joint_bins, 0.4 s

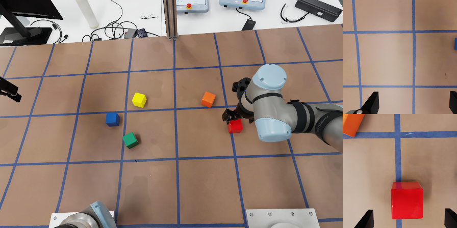R joints 87 -85 126 -132 -90 -3, 442 -263 78, 0 0 -100, 0 -100 0, 88. L joints -56 -84 -97 -88 90 34, 447 513 330, 0 1 -100, 1 -100 -1, 88. Camera 156 -21 808, 42 4 -91, -2 -100 -6

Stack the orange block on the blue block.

128 128 128 127 128 128 255 128 128 128 128 128 128 255
